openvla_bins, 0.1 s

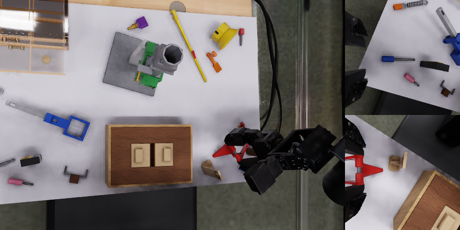R 166 101 860, -46 15 87, -52 -84 -13, 50. L -479 151 666, 11 -14 99, 37 92 9, 39. Camera 876, 30 -4 -95

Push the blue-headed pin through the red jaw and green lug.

128 128 128 128 128 128 24 131 126 135 128 127 128 118
